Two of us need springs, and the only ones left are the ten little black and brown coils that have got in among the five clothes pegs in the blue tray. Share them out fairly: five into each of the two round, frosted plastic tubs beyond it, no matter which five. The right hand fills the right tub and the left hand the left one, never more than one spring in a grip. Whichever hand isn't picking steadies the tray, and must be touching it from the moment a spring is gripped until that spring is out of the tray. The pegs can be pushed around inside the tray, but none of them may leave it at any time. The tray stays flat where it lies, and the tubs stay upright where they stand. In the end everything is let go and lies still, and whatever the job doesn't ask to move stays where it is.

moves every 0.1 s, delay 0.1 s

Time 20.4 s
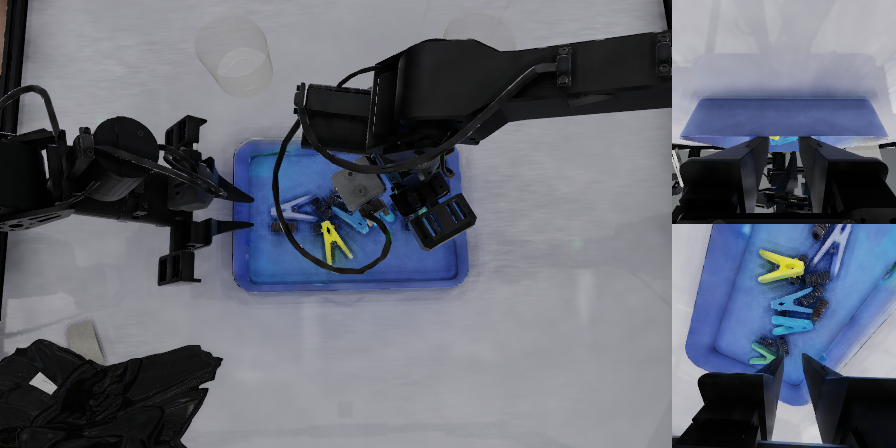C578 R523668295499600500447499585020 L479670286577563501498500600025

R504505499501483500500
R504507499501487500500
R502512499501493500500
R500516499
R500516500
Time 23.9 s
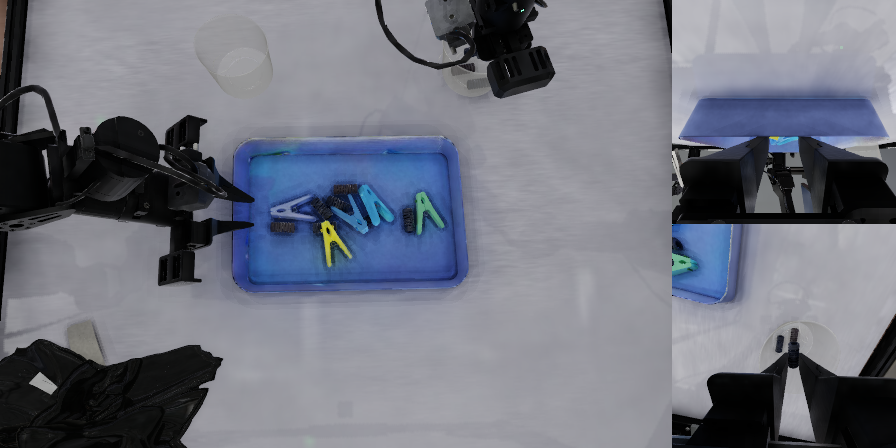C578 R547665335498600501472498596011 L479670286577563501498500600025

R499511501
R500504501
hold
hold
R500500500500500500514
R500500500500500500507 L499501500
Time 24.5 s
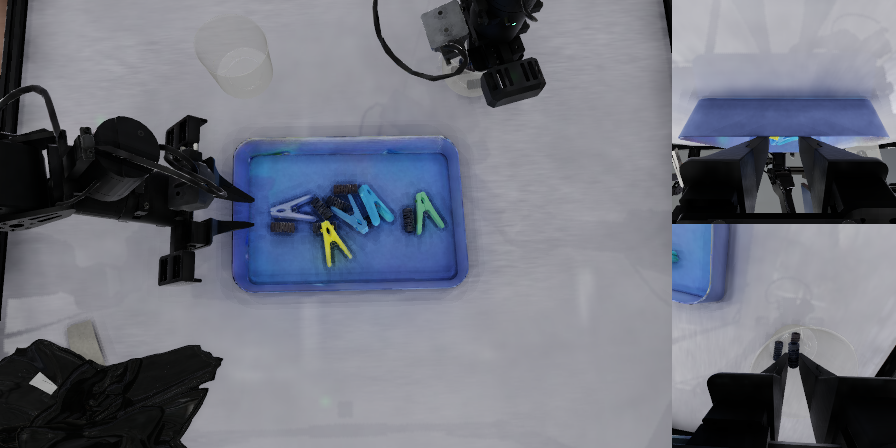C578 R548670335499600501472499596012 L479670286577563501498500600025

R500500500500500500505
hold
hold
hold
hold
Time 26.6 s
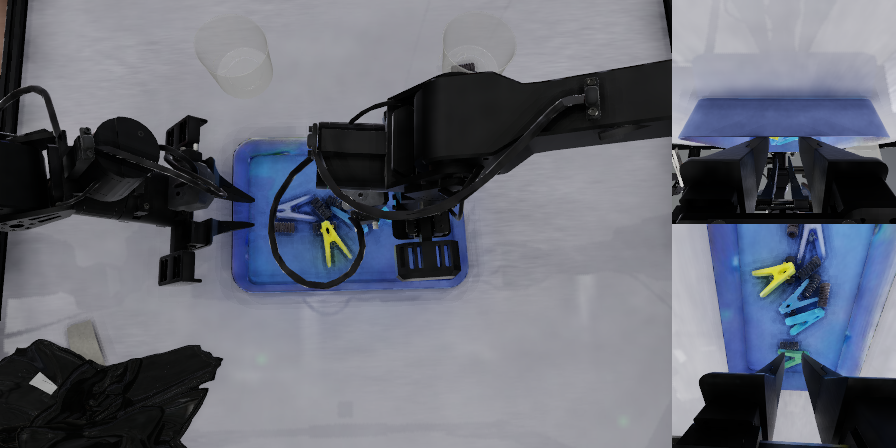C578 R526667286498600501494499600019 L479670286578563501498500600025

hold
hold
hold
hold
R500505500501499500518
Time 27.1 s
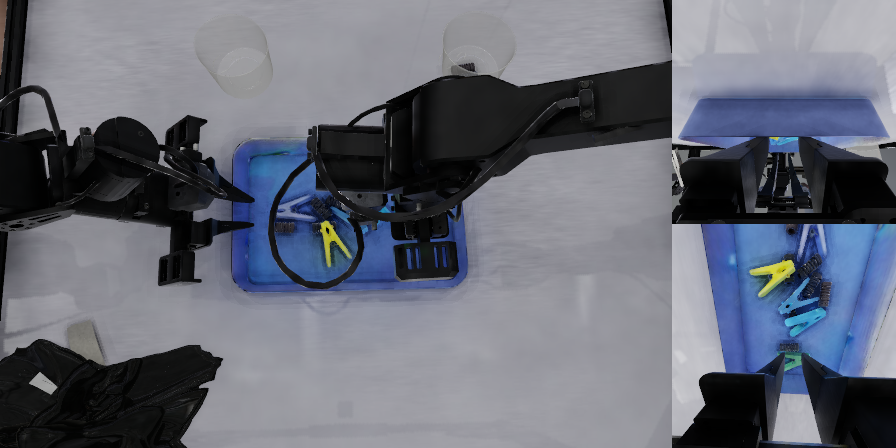C578 R526667286499600501494499600019 L479670286577563501498500600025

R501511498500499500518
R501514498500499500512
R501514499
R500513500
R500513500
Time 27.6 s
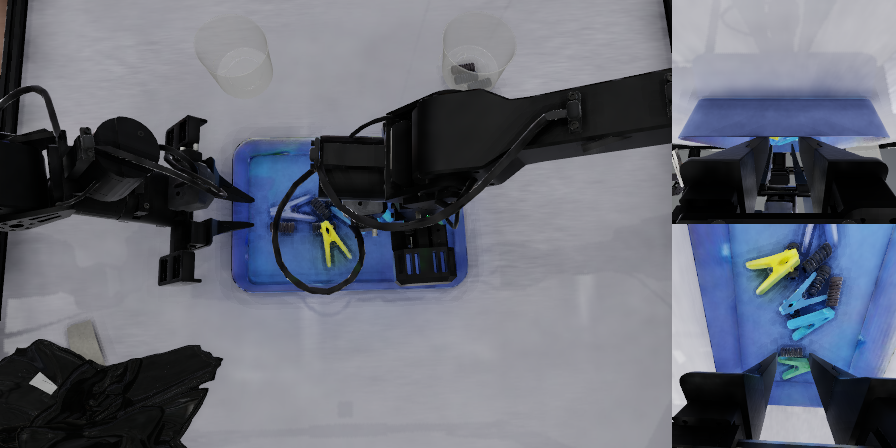C578 R526672286498600501494499600036 L479670286577563501498500600025

R500510500
R500508500
R500504500
hold
hold
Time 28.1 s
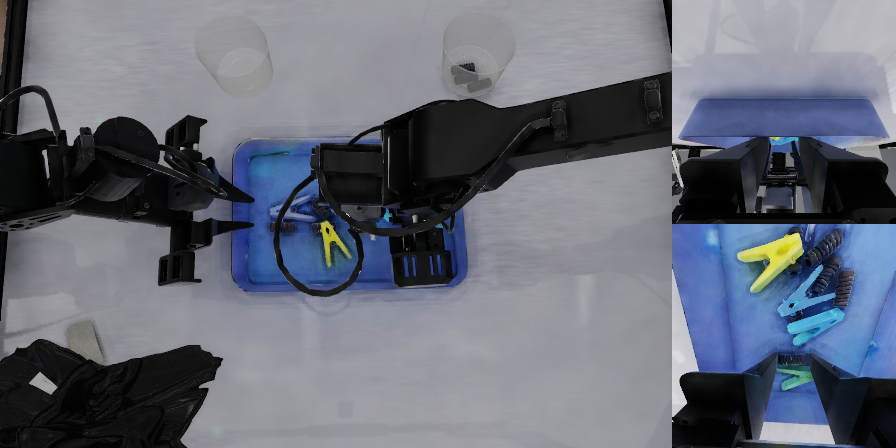C578 R526676286498600501493499600036 L479670286577563501498500600025

hold
hold
L500500501
hold
L500501499
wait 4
R500500500500499500463
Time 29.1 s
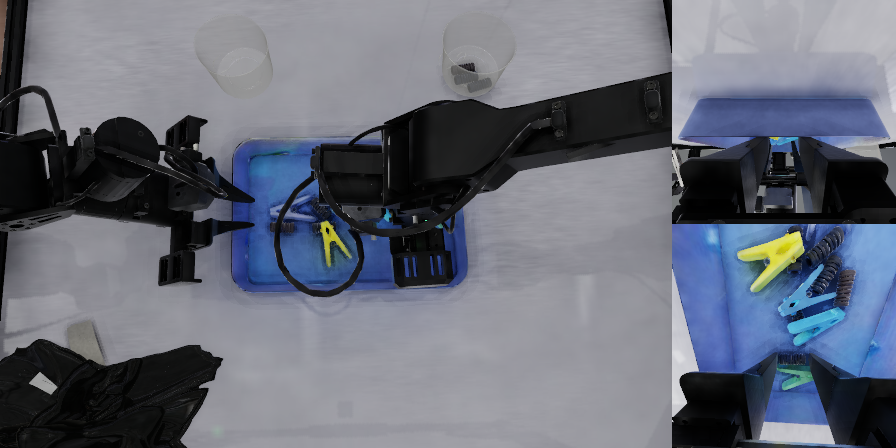C578 R526676286499600501493499600036 L479670286578563501499500600025

R500500501500500500463
R500500500500500500471
R500500500500500500471
R500500500500500500471
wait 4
R501484501
R502469501
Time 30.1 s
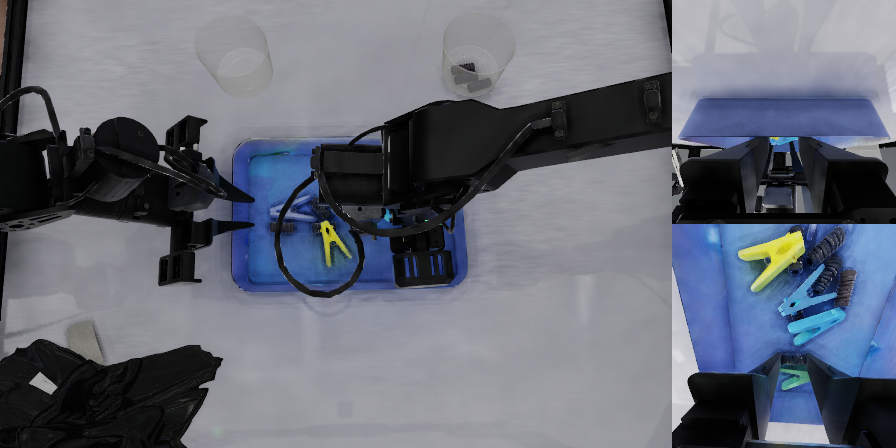C578 R526676286498600501493499600029 L479670286578563501499500600025

R509461516
R516462531
R523469546501501500490
R526473552
R528477555501501500490
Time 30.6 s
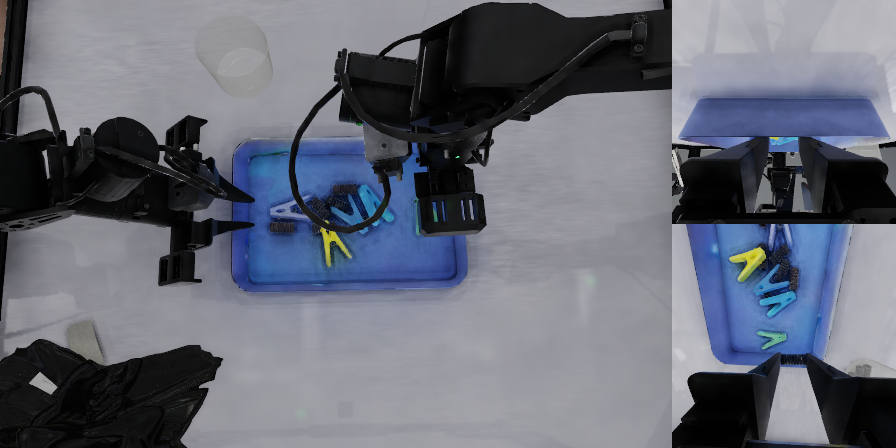C578 R533659299499600500494500600029 L479670286578563501499500600025

R528477556
R528481556501501500490
R528485556501501500490
R523502547
R516515538501501500490
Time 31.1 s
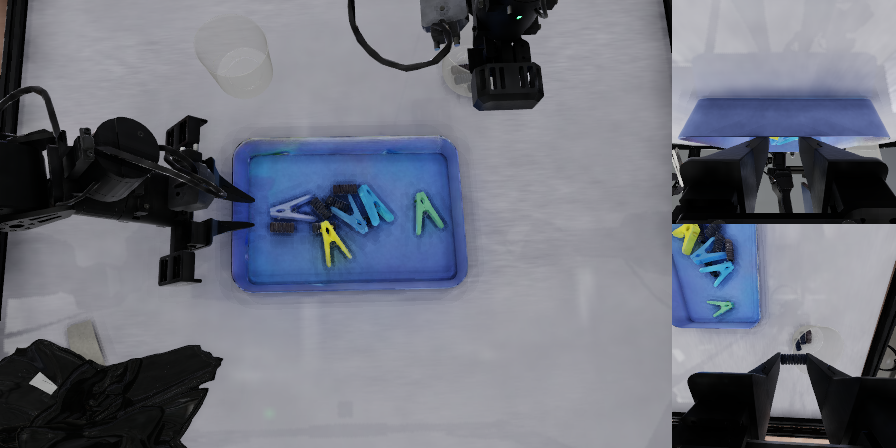C578 R545650328499600501496499600029 L479670286578563501499500600025

R507533519 L500500501
R502542509
R498537501
R499527501
R499513500 L500499501
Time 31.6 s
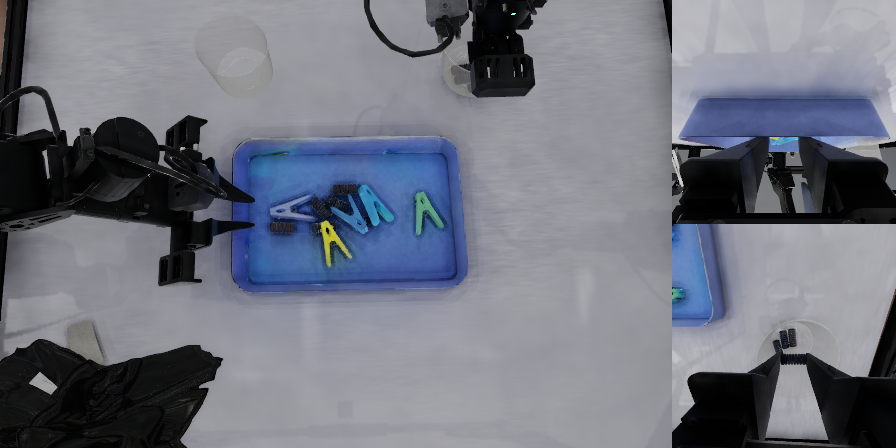C578 R548666335499600501497498600029 L479670286578563501498500600025

R501504500
hold
hold
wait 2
R500500500500500500514
R500500500500500500508
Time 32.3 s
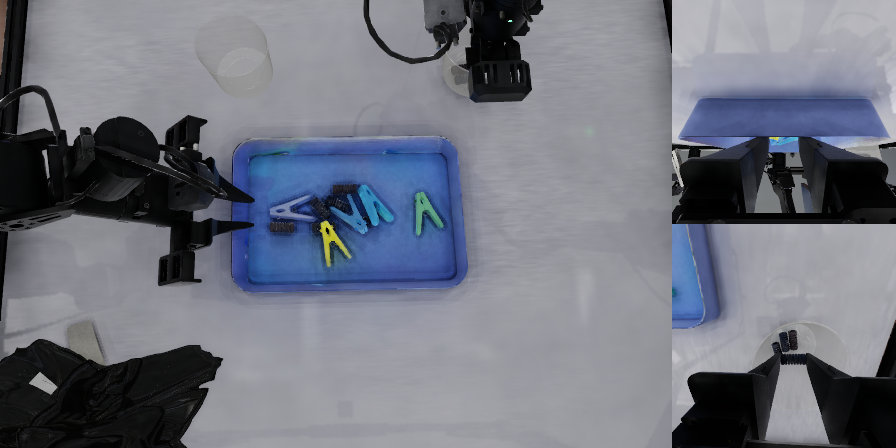C578 R548668335499600501497499600029 L479670286577563501499500600025

R500501499500500500506
R499500500
hold
hold
R501483499
R502467499
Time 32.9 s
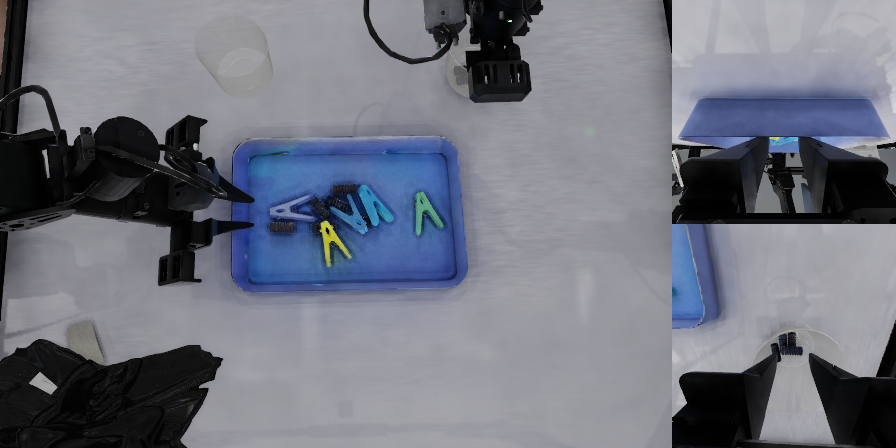C578 R547667335498600502497498600036 L479670286577563501499500600025

R498457495500502500500
R495457491500504500500
R481473475499517501500
R471491461498529501500
R462504450498535501500
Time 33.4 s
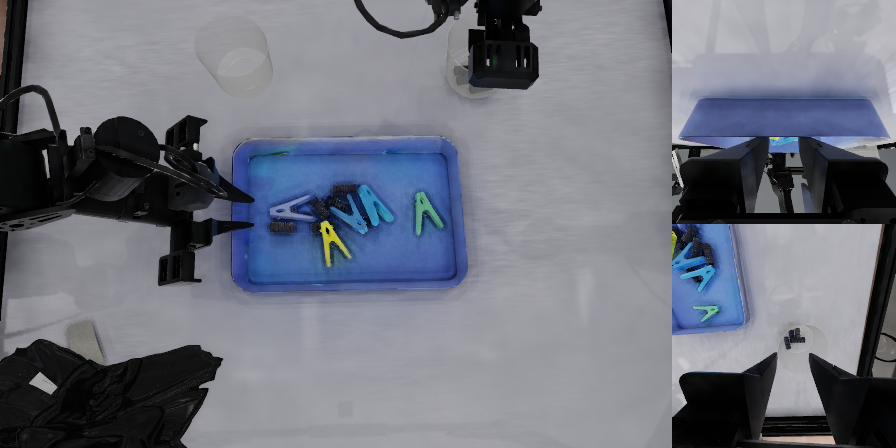C578 R543651328499600501512499599036 L479670286577563501499500600025

R459508448498535501500
R459510447498536501500
R459511447497536501500
R461514451497535501500
R464517455498533501500 L500501499
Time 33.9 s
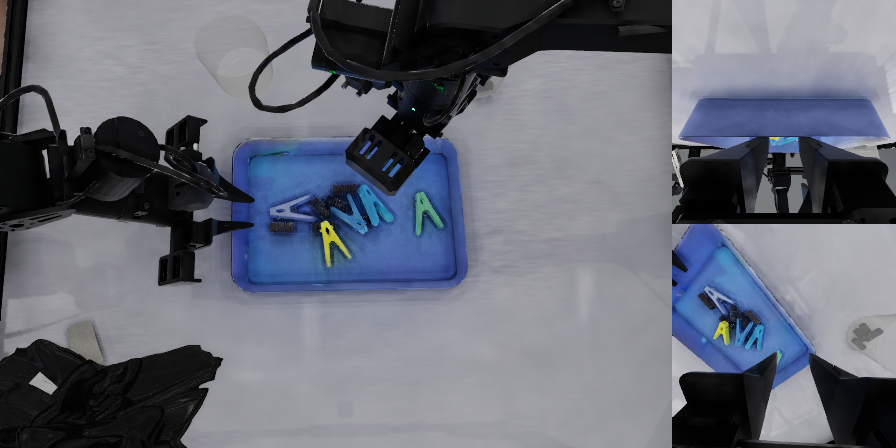C578 R524655301499600501568500574036 L479670286577563501499500600025

R478524472498529500500
R489530488499525501500
R496531499499515500500
R498530500500507500500
R501525500
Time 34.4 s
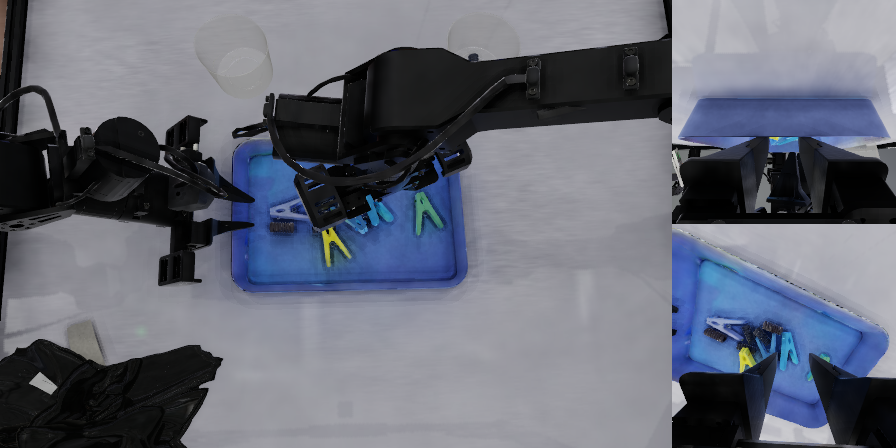C578 R516668291499600501591500541036 L479670286577563501499500600025

R504522501
R508512504
R514505506
R514496506
R513490505
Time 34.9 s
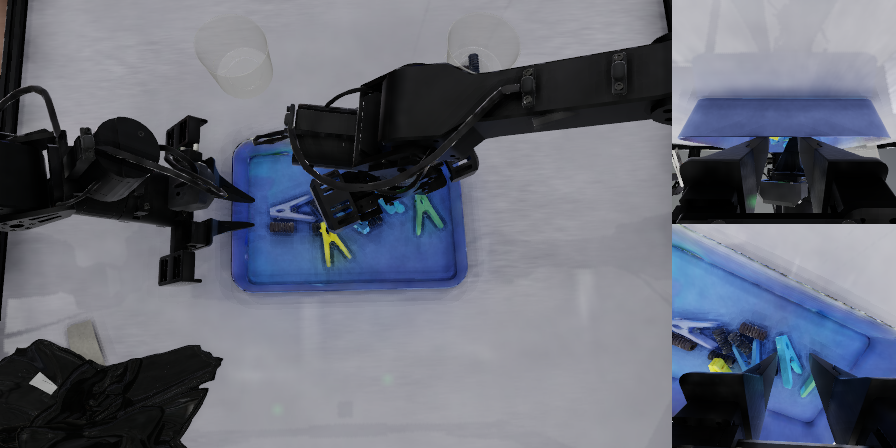C578 R520675293500600501592500540036 L479670286577563501499500600025

R506482501500498500500
R501476498500496500500
R497483497500489500500
R498492497501483500500
R497498497501479500500
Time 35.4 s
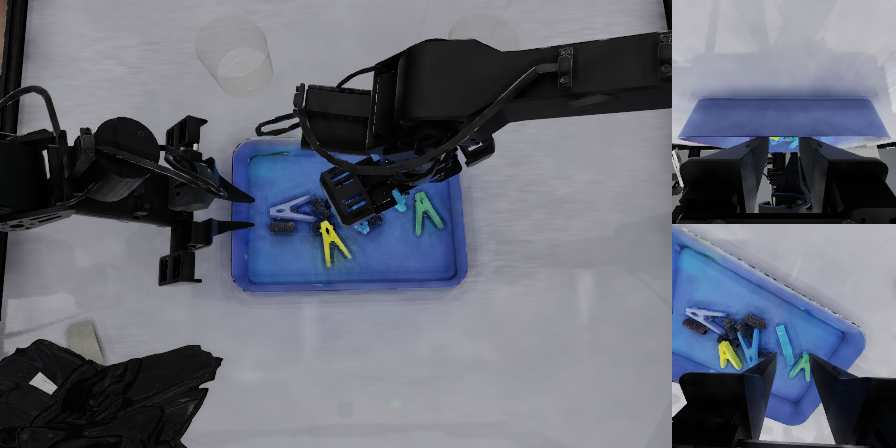C578 R522667293500600501587500549036 L479670286577563501499500600025

R497499497501477500500
R495499496501473500500
R495499495501470500500
R493499493502463500500
R493500493502458500500
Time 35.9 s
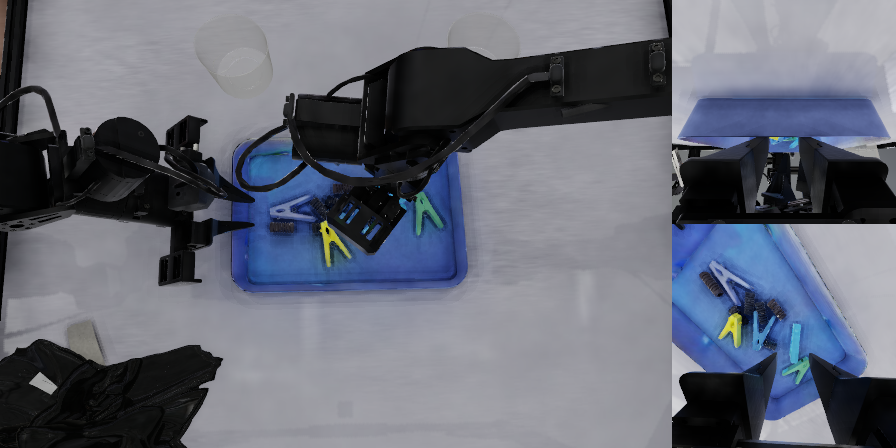C578 R520667291499600501555500583036 L479670286577563501499500600025

R492500492502456500500
R492500492502456500500
R492500493502459500500
R493499493502461500500
R495500495501471500500
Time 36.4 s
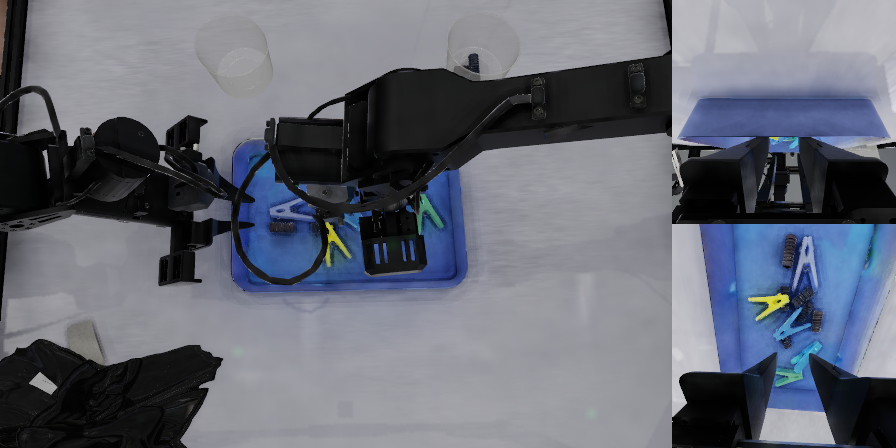C578 R517667288499600501484499599036 L479670286577563501499500600025

R496500497501480500500
R498501498500491500500
hold
hold
hold
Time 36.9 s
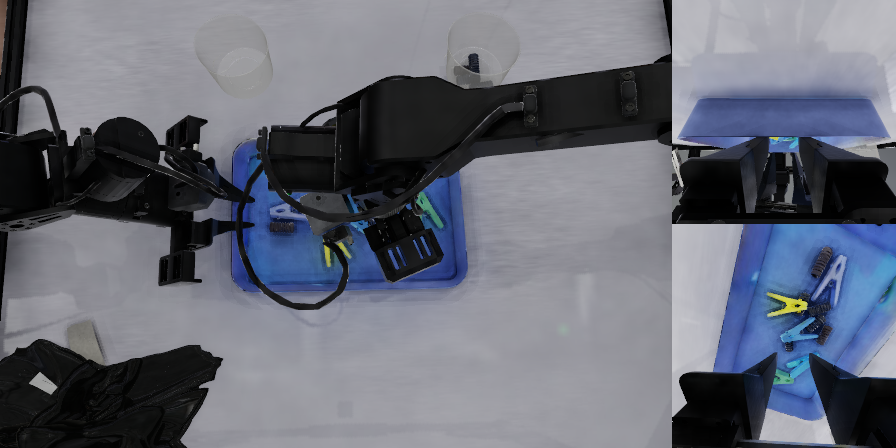C578 R516667287498600501461499592036 L479670286577563501499500600025

R501505499500499500485
R502511499500499500485
R502514500500499500491
R501514500
R500513500
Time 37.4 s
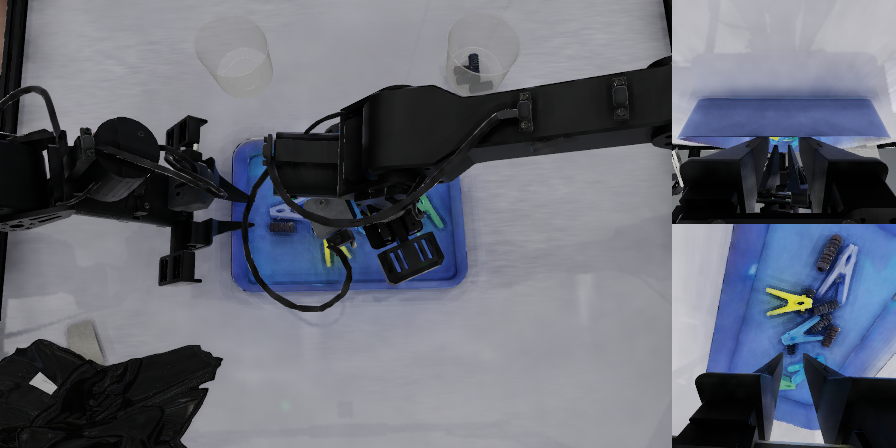C578 R517671286498600501460499592022 L479670286577563501499500600025

R500513500
R500511500 L500499500
R499508500
R499504500
hold
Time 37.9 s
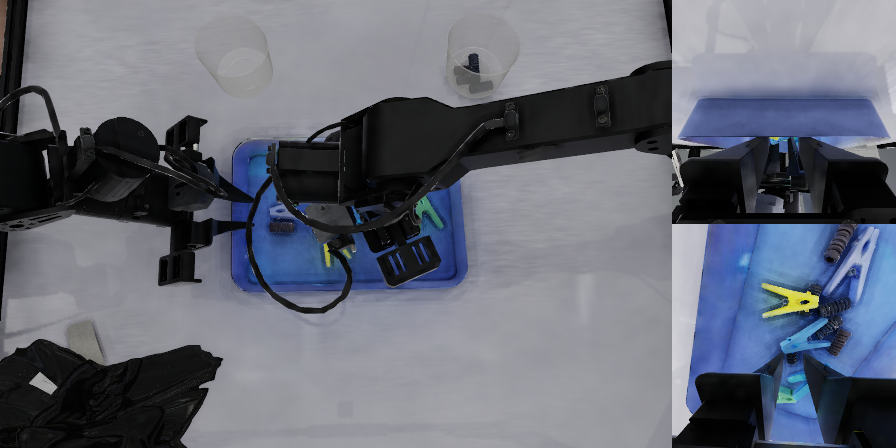C578 R517676286498600501460499592022 L479670286577563501499500600025

hold
hold
hold
R500500500500500500478
R500500500500500500478
R500500500500500500488
